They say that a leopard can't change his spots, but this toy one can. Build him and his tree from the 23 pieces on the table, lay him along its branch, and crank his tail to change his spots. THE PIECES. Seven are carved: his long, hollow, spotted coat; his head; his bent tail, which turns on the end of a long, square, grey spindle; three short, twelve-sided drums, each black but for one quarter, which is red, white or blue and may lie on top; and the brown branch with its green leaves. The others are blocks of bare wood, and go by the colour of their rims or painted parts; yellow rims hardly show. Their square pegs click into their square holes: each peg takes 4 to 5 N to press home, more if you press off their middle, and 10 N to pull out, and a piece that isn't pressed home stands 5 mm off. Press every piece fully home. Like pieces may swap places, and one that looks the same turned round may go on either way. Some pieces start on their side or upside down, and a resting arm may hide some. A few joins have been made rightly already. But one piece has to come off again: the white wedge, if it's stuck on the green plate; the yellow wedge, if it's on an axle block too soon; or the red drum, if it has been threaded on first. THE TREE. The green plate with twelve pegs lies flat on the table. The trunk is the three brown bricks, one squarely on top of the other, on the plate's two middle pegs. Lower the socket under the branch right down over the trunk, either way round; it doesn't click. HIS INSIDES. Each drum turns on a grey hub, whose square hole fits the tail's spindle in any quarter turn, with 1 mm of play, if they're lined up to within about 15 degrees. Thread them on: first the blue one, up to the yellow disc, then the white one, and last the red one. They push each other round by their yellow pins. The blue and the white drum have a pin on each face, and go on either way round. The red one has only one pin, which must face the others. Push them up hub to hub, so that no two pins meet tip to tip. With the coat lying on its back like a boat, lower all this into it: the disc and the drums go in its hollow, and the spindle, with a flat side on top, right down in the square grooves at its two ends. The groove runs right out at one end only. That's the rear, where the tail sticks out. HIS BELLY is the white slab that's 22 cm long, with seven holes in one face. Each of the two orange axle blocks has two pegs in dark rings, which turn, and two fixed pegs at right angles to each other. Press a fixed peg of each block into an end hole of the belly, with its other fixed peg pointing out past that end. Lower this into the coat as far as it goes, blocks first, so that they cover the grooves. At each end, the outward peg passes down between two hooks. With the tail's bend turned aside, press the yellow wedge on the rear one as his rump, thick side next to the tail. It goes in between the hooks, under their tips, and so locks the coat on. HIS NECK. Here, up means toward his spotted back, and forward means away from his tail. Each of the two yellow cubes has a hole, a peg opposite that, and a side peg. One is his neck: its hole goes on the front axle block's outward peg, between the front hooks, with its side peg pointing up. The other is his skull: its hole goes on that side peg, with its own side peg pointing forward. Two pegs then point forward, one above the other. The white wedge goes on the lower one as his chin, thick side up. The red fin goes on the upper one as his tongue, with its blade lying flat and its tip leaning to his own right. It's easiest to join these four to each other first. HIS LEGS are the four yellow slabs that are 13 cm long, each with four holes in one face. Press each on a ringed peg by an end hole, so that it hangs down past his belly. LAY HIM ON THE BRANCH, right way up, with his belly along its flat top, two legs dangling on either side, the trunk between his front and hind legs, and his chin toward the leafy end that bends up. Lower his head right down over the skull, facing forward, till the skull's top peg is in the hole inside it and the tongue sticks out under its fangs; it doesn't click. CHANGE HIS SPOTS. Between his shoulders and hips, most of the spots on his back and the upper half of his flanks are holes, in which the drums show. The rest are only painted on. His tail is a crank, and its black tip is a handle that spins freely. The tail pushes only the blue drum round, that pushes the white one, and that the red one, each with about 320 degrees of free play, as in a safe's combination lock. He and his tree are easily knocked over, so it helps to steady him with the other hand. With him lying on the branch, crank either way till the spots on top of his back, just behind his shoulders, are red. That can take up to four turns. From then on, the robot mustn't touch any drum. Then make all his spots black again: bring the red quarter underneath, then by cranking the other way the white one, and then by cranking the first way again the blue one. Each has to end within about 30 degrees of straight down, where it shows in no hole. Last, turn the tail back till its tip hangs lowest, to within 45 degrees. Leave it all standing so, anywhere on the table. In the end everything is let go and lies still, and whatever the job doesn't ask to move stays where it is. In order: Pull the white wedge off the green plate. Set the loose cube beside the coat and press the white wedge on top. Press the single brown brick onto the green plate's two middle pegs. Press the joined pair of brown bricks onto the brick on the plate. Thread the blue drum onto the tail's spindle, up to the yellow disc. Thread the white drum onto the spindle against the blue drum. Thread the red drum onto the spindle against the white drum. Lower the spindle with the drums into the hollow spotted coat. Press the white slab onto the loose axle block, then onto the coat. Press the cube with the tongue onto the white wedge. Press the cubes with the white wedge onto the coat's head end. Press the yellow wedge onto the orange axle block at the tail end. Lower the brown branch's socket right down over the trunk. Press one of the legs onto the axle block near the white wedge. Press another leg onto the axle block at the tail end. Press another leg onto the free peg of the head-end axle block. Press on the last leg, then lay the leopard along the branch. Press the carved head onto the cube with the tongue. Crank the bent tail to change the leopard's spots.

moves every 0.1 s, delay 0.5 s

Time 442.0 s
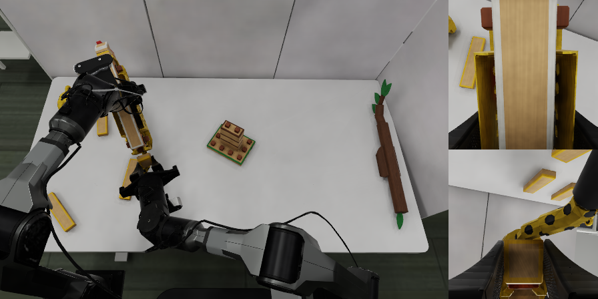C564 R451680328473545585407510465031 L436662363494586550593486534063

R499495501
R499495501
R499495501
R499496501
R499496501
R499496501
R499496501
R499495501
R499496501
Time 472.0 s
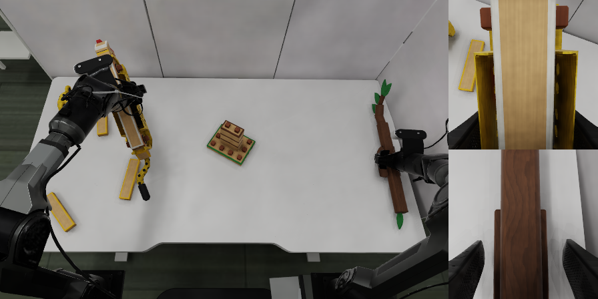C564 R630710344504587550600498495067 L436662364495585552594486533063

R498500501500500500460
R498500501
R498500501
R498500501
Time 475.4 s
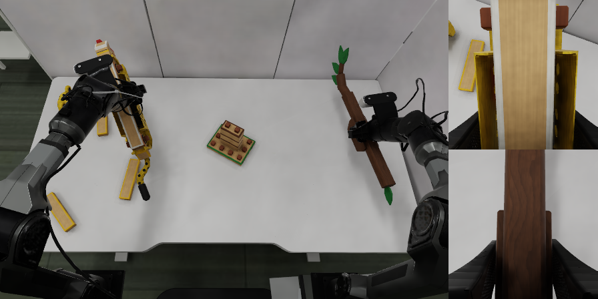C564 R597682353490588547598500520041 L436662364495585552594486533063

R475479501502493500490
R475480500502492499490
R470480500502491499490
R464479500502489499490
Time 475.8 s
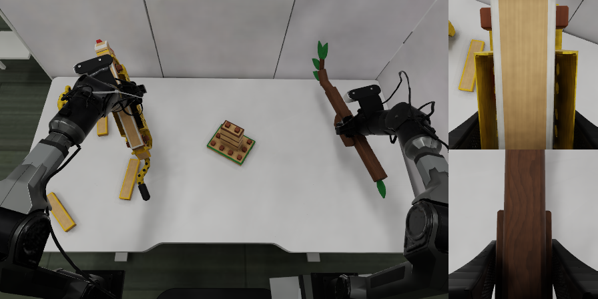C564 R585678356485588546595500531041 L436662364495585552594486533063

R459480500502488499490
R459482500502488500490
R460484500502488500490
R460488501501488500490
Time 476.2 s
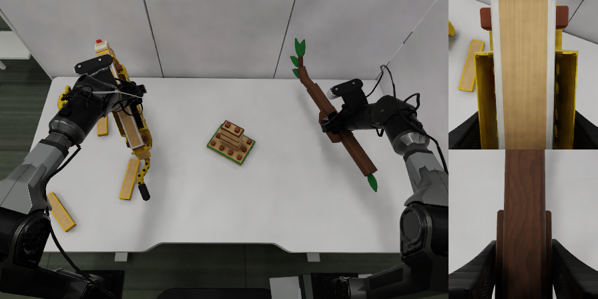C564 R574675356480588544591501541041 L436662364495585552594486533063

R459491501501488500490
R458492502501488500490
R473492501501491500490
R473492502501491500490
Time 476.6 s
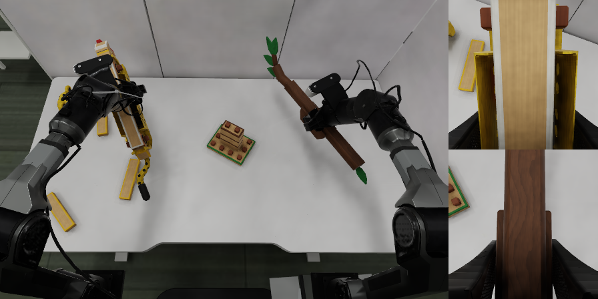C564 R559671357474587541585500553041 L436662364495585552594486533063

R469492502501490500490
R462491503501488500490
R472491501502491500490
R471492500502491500490
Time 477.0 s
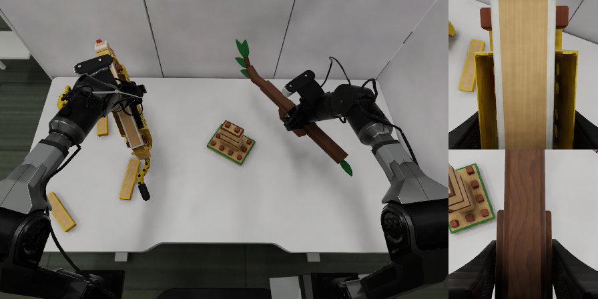C564 R545670357468587537577500564041 L436662364495585552594486533063

R467493501501490500490
R462493502501488500490
R458495501501487500490
R460496499501488500490
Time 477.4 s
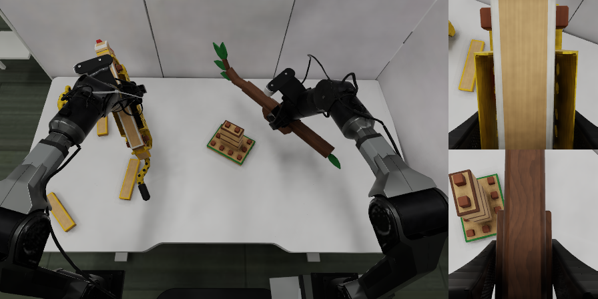C564 R534670358465587534569500572041 L436662364495585552594486533063

R465495499501490501490
R475494499501493501490
R482497500502495501490
R487500501502497501490
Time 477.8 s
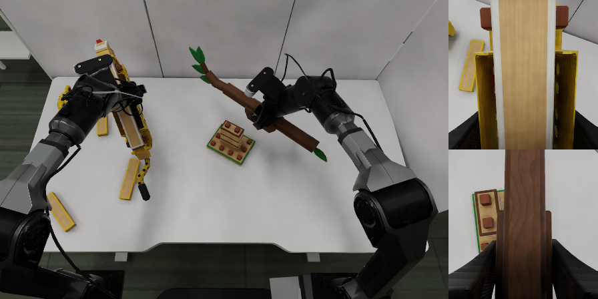C564 R524671359462588530563500578041 L436662364495585552594486533063

R490501502
R491499504502499502490
R493497504503499502490
R493496504503500502490
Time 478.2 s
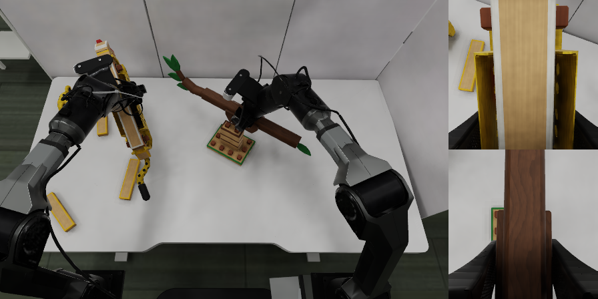C564 R510673358459588525552500585041 L436662364495585552594486533063

R494495504503500502490
R495497504503500502490
R496498503
R498496503
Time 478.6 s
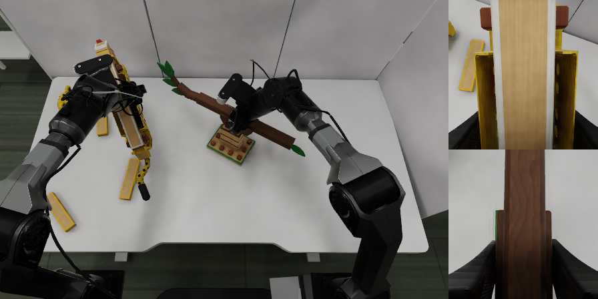C564 R508676358459588523551501586041 L436662364495585552594486533063

R499494502
R500492502
R500492503
R501492503
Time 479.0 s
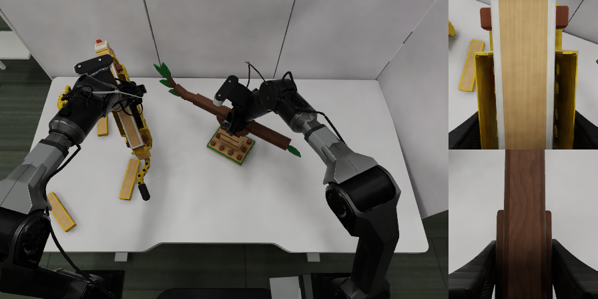C564 R505678358459588524550500587041 L436662364495585552594486533063

R501491503
R501491503
R501491503
R501491503
R501491503
R501491503
R500491502
R500492502
R500493501
R500493501
R500493501
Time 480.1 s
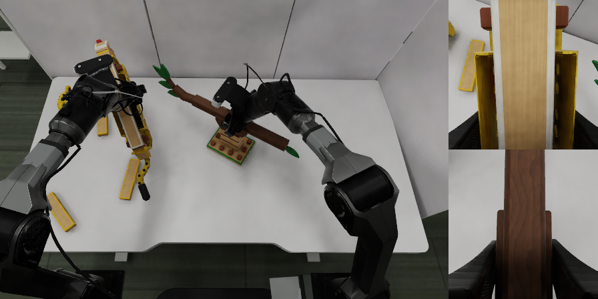C564 R504679358458588524550500587041 L436662364495585552594486533063

R500493501
R500493501
R500494501
R500494501
R500495501
R500495501
R500494501
R500495501
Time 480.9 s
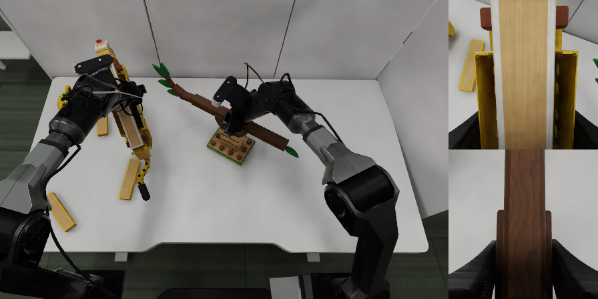C564 R504679359458587524550500586041 L436662364495585552594486533063

R500495501
R500497501
R499500502503499501490
R498503502
R499506502
R500503501
R500504501
R500505500
R500506500
R500506500
R500505500
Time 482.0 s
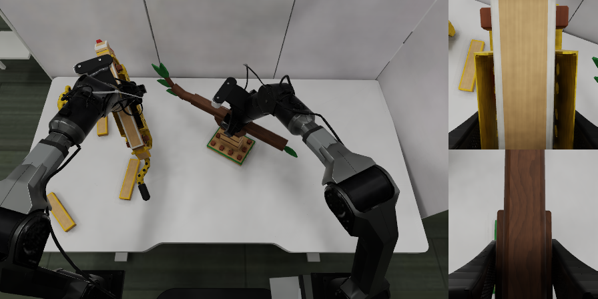C564 R504680359457586526550499587041 L436662364495585552594486533063

R501504500
R501504500
R501504499
R500504499
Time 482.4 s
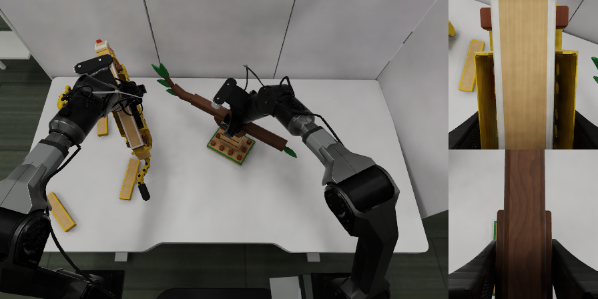C564 R504680360457586527550498587041 L436662364495585552594486533063

R500504499
R500504500
R501504500
R501504500
R501504500
R500504500
R500504500
R500503499
R500503500
R500502500
R501502500
R501503500
R500502500
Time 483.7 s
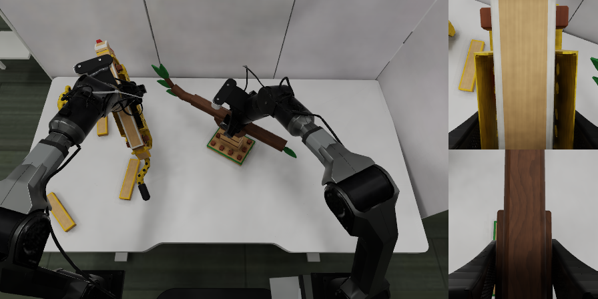C564 R504681360457586527550498587041 L436662364495585552594486533063

R500502500
R500502500
R500502500
R500502500
R500502500
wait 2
R501503499
R502505499499500499490
R501506499
R500505499
R500506499
R501506500
R501507500
R501507500
R500507500
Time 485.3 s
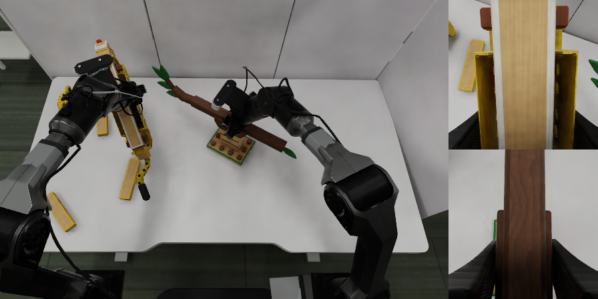C564 R504682359457586526549498587041 L436662364495585552594486533063

R500507500
R500508499
R500508499
R500509500
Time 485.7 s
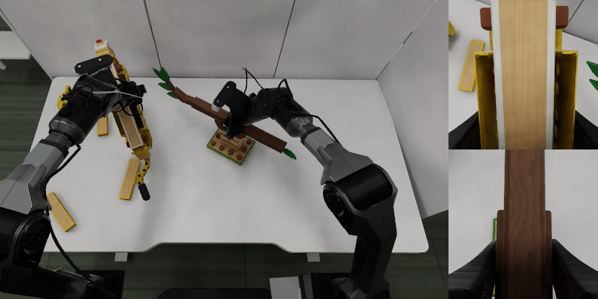C564 R504684359457587526550498587041 L436662364495585552594486533063

R500510499
R500510499
R500508499
R500508500
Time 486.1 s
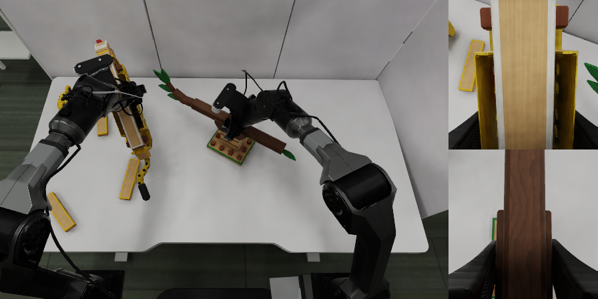C564 R504685359457587526550498587041 L436662364495585552594486533063

R500508500
R500508500
R500507499
R501506499
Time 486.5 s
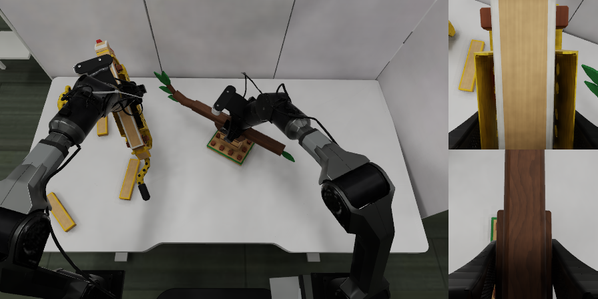C564 R504688359457587526550498587041 L436662364495585552594486533063

R501506499
R500506500
R500506499
R500507499
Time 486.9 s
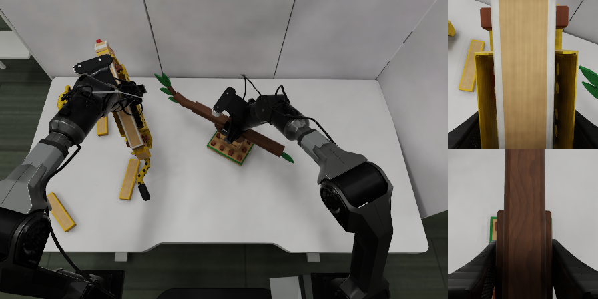C564 R504690359457587526550498587041 L436662364495585552594486533063

R500507499
R500505499
R501504500
R501504499
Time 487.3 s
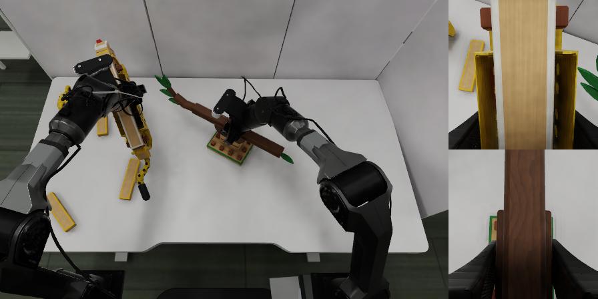C564 R504691359457586526550498587041 L436662364495585552594486533063

R501504499
R501504499
R501505499
R500504499
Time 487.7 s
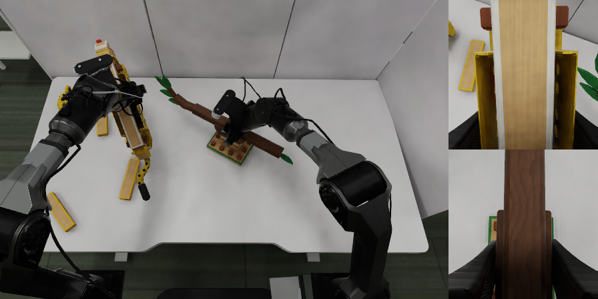C564 R504692359457586526550498587041 L436662364495585552594486533063

R500504499
R500505499
R501504499
R501504499
R501504499
R501504499
R500504499
R500504499
R500504499
R501504499
R501504499
R501504499
R500504499
R500504499
R501504499
R501504499
R501504499
R500504499
R500504499500500500525
R500504499500500500525
R501504499500500500522
R501504498
R501504497
R501504497
R501504497
R507492493
R513480490
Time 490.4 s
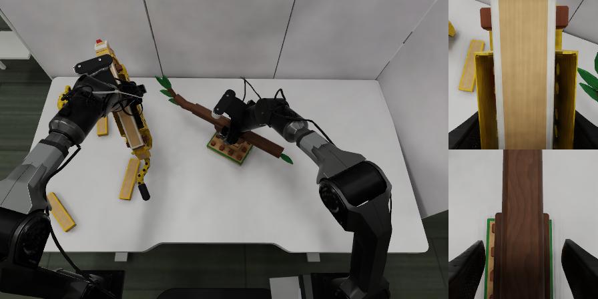C564 R503692360456586528550497587065 L436662364495585552594486533063

R518468486497503501500
R522461486496506503500
R520470488495506503500
R519475487492510506500
R517477485490513509500
R517476482488516512507
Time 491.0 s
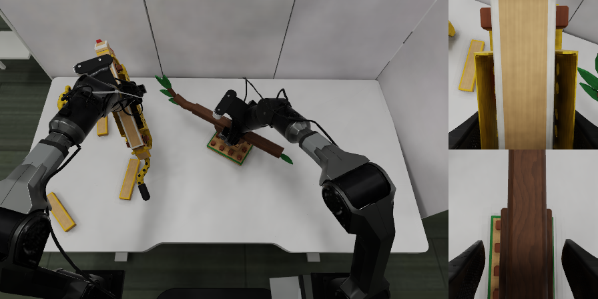C564 R504689358456586527550498587066 L436662364495585552594486533063

R517473482487517514507
R516473481487517514507 L500486497
R515473481487517514500 L500473493499500501490
R514475480487516514505 L508465488497502498490
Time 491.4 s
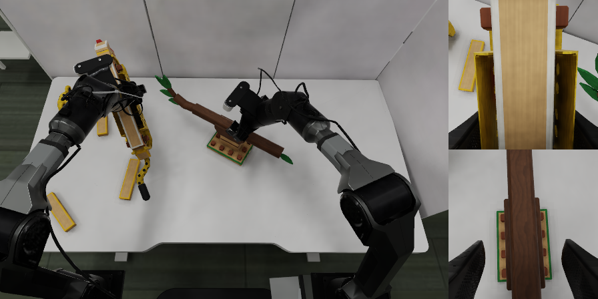C564 R510678355454584528556503583066 L436662364495585552594486533063

R513477481488515514500 L517464483495503495490
R509483485490511510500 L520475485495504494490
R508485486491510509500 L530489484495506491490
R508485485491510510500 L537499483495507487490
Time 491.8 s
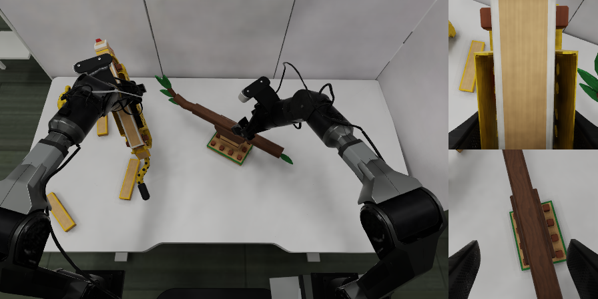C564 R515669350447580528569521570075 L436660364494585552594486533063

R509485485491510510500 L540502483495508486490
R508484484490510511506 L543503482495508485490
R508483483490510511506 L545505480495509484490
R507485484490509510500 L541506481495508485490
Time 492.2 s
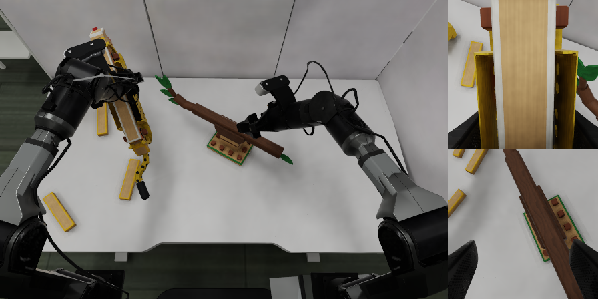C564 R518662346441575530575537555078 L440648361499586550593483531063

R507484483490509511500 L543504481495508484490
R507483482490510512500 L545502481495507483490
R507484483491509511500 L542501482496507484490
R506484483491509511506 L542498480496506483490
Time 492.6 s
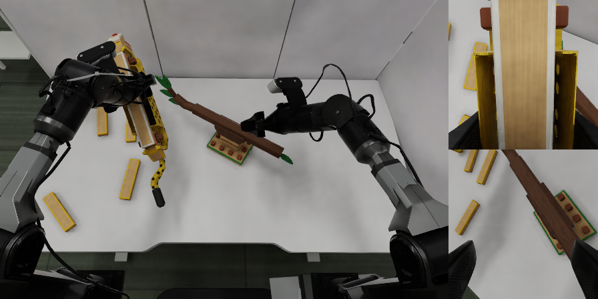C564 R520656342436570531576549543083 L451647356515587547592470525063

R506483482490509512506 L543497478496506482490
R506485483490507511500 L539496480496506483490
R505485481490507512500 L540494479495506482490
R505484480490508513500 L541492477495506481490
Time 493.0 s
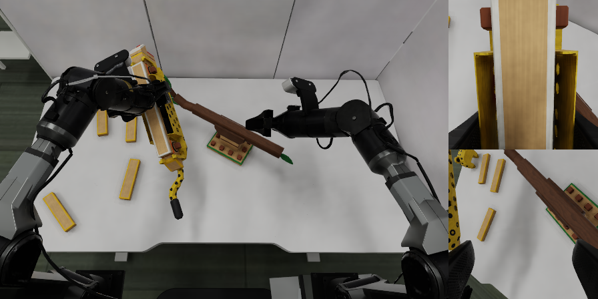C564 R522651338432566533574560531084 L462648351530586541589459521063

R504486482491507512500 L537492479495505483490
R505485481491507513506 L537489477495504482490
R505483480490508514506 L538487476494504480490
R504486482491506512500 L532488479494503483490
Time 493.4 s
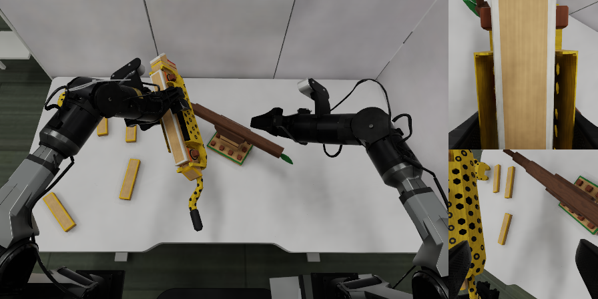C564 R524645333428559536567572517090 L475647344549580535580443518063

R503485480490506513500 L533485477493503482490
R503484478489506514500 L535482475493503480490
R502487481491505512500 L529486479494502483490
R502485479491505514500 L529483478492502481490
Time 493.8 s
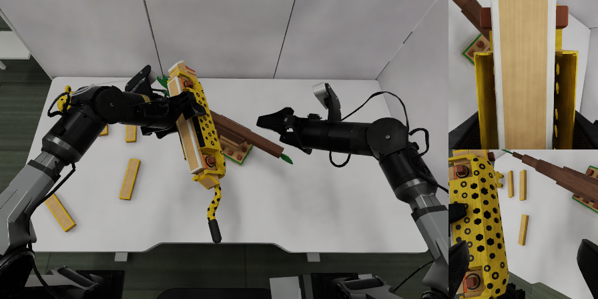C564 R525640329424552540558581505094 L486644338563572529570431517063

R503483477490506516500 L530479476491501478490
R502487481491504512500 L523484481492501483490
R501486480491504514500 L523480480491501482490
R501485478490505516500 L523478479490500480490
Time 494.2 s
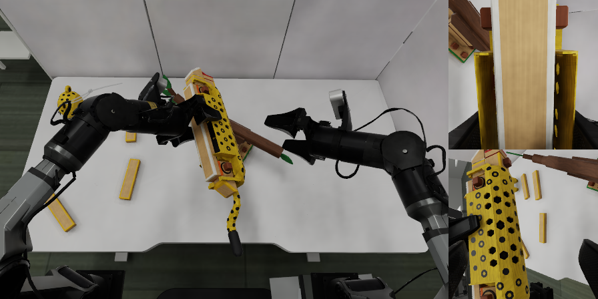C564 R527634324421544543546589492095 L496639331576561524557420520063

R501489481492503512500 L519483483492500484490
R501487479491503514500 L518481482491500483490
R501485477491504516500 L517479481489499481490
R500485476490503517500 L515482483489499483490
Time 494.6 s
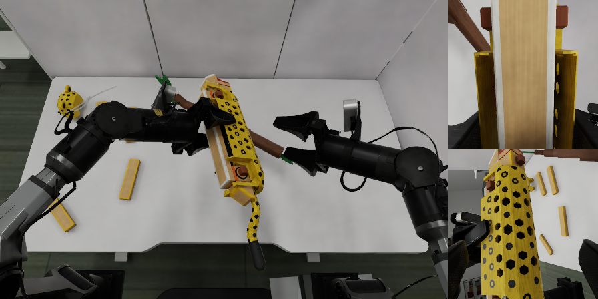C564 R528630319419536545532593483095 L503634326585549520544413525063

R500487479492502515500 L512485486491500486490
R499491483493501512500 L508489490493500490490
R499493486495500509500 L506492491494501492490
R499495489496499507500 L505495492495501494490
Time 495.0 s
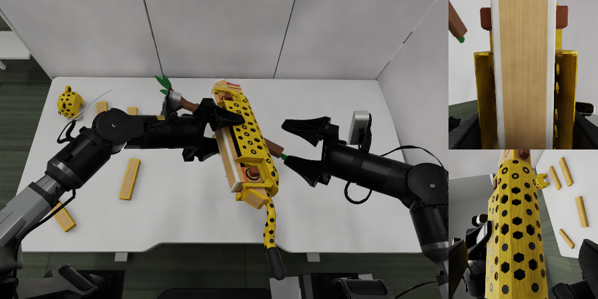C564 R529625313417527549515595474095 L509628321592534518527409532063

R499495489496499506500 L505496492496502495490
R499495488496499506500 L505497493496502497490
R499495488496499507500 L504498493497502497490
R498496489496499506500 L504498494496502497490
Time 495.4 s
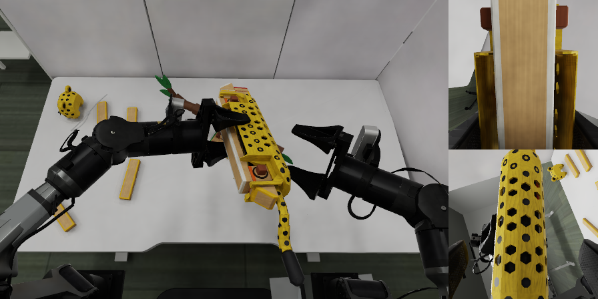C564 R529621308416518551500594467095 L512623318595524519516409538063

R498497492497499504500 L504498494497502497490
R498499494498498503500 L504498494496502497490
R498500495 L504498494496502497490
R498500496 L504498494496502497490
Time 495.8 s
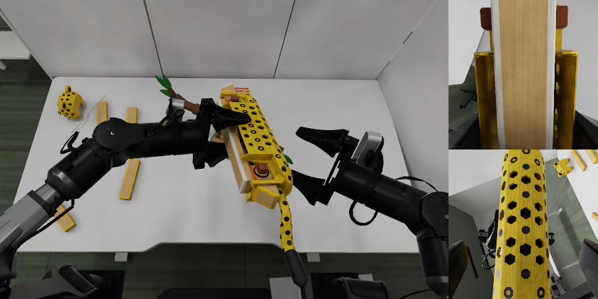C564 R529619306416514553493593464095 L512622318596522519513409540063

R498500496 L504498494497502497490
R498500496 L504498494497502497490
R498500496 L503499494497502498490
R498500496 L503500495497502498490
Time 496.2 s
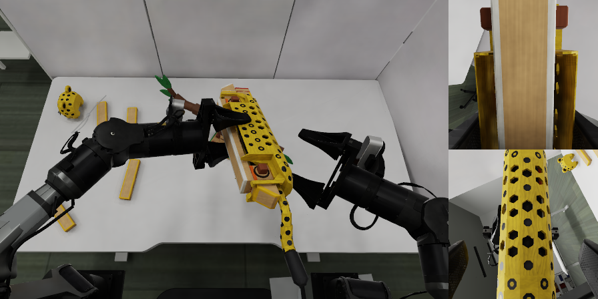C564 R529618304416511553489592462095 L512622318596522519513409540063

R498500496 L503500495497502499490
R499500496 L503500495498502499490
R499500498 L503500495498502498490
L503500495498502499490
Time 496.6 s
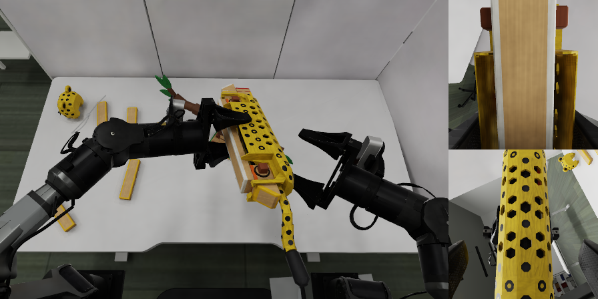C564 R529618304416511553488592462095 L512622317596521519512409541063

L502500495498502499490
L502500495497502499490
L502500495498502499490
L503500495498502499490
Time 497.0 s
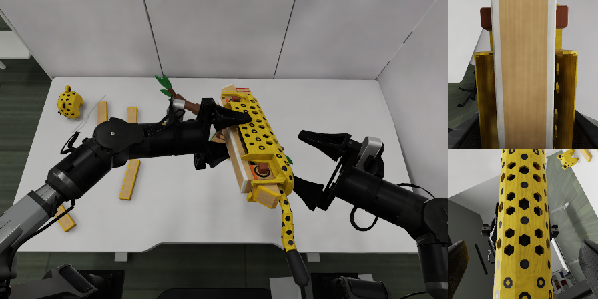C564 R529618303415510552488592462095 L512622317596521519512409541063

L503500495498502499490
L503500495498502498490
L502500495498502498490
L502500495498502499490
L502500495498502499490
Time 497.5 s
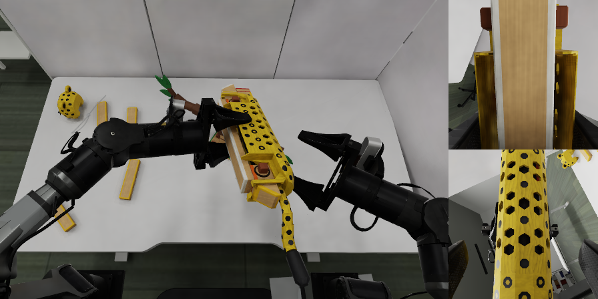C564 R529618303415510551488592462095 L512622317596521519512409541063

L502500495498502499490
L502500495498502499490
L502500495498502499490
L502500495498502499490
R492503509500499502500 L502500495498502499490
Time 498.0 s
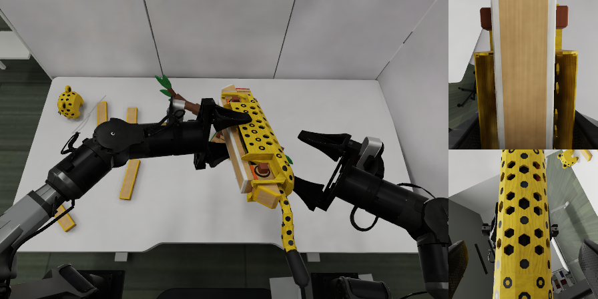C564 R529618303415510551488592462095 L512622317596521519512409541063

R484505518500499504500 L502500495498502499490
R479505522501499503500 L502500496
R481507526500502502500 L502500497
R483506522 L502500497
R489504516 L501500498
R491502513
R492500512
R492499511
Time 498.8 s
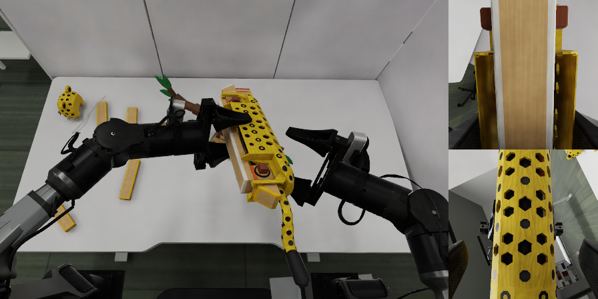C564 R523618306412507548486591462095 L512622317596521519512409541063

R493498510
R493498509
R493498509
R493499509
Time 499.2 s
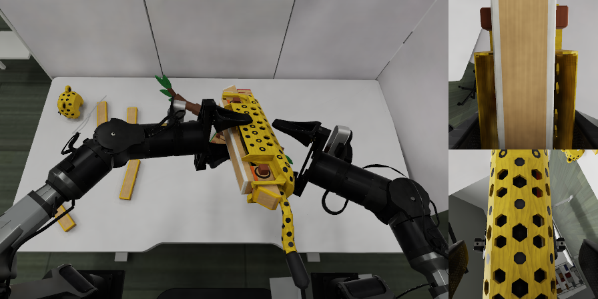C564 R519621311413507549485590460095 L513622317596521518512410541063

R496499509
R498498507501502500460
R500498506501501500460
R500498505501501500460
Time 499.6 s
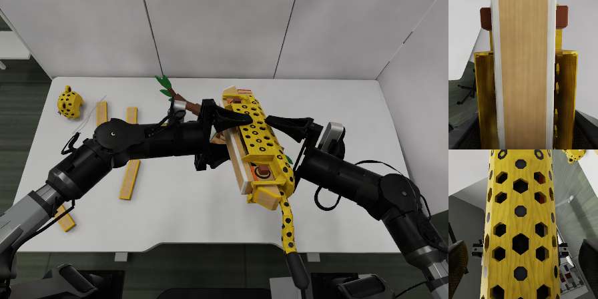C564 R516621312413507549485591460095 L513622316596520518511410541063

R500499504501501500460
R500499504501501499460
R500499504501501499460
R501499504
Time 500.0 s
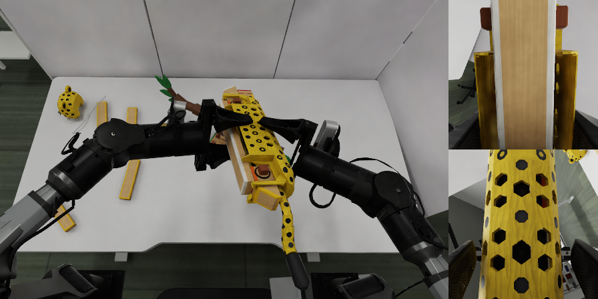C564 R514621314413507549485590460072 L513622316596520518511410542063

R501499504
R500499504
R500499504
R501499504
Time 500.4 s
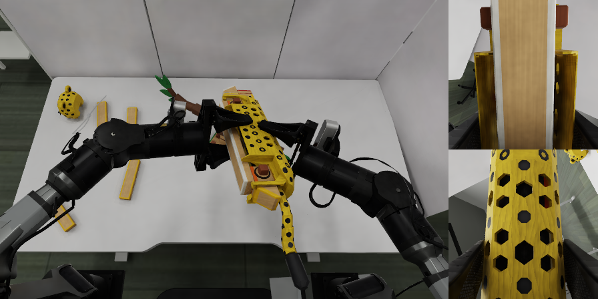C564 R514621314413507549484590460063 L513622316596520518511410542063

R501499504
R501499504
R500499504
R500499504
R500499504
R501499504
R501499504
R501499504
R500499503
R500499503 L498501500
R501499503 L495502500
R501499503 L496502500500500500527
R501499503 L497502500500500500527
R501498502 L497501500500500500522
R500495500 L498506501
R500492498 L498509502
R500492498 L498509502501500503500
R500492498 L498509502501500503500
R500492498 L487508500500501504500
